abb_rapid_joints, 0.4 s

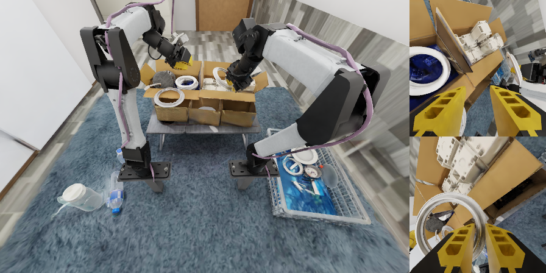R joints 19 68 71 -62 3 71, 271 -143 474, 49 12 -86, -68 -57 -46, 16. L joints -9 112 115 -78 47 16, 385 48 507, 7 -76 -65, -55 -57 61, 39. Camera -248 -3 799, 61 -3 -79, -3 -100 2
T_ROB_R: MoveAbsJ [19.1,68.3,70.9,-62.4,2.7,71.3], vmax, fine, tool0;
T_ROB_R: g_MoveTo 16.3;
T_ROB_L: MoveAbsJ [-8.9,111.5,115.2,-77.8,47.4,15.5], vmax, fine, tool0;
T_ROB_L: g_MoveTo 39.3;

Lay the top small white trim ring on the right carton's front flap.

T_ROB_R: MoveAbsJ [16.2,75.1,76.5,-76.6,19.8,65.9], vmax, fine, tool0;
T_ROB_R: g_MoveTo 9.2;
T_ROB_L: MoveAbsJ [-10.8,114.0,116.9,-80.3,34.6,35.5], vmax, fine, tool0;
T_ROB_L: g_MoveTo 38.5;
